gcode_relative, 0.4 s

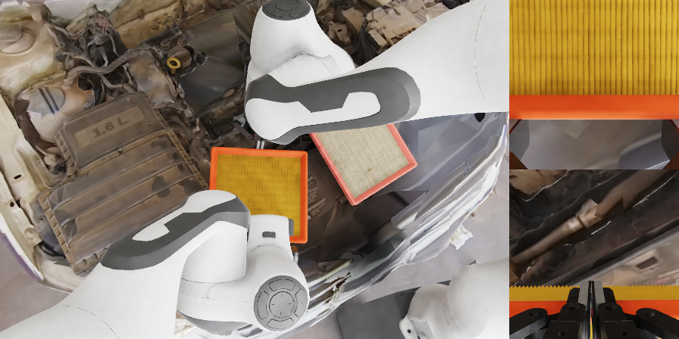R 416 -73 163, -12 13 -99, -22 -97 -10, 1. L 210 -22 102, 42 0 -91, -21 -97 -10, 85. Camera 39 16 896, 39 -8 -92, -20 -98 0

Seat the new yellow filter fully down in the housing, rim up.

T1 G91 G1 X38.9 Y-11.6 Z5.4 A1.2 B0.2 C-8.0 S0.1
T2 G91 G1 X47.1 Y15.1 Z7.9 A1.4 B0.2 C-7.9 S84.9
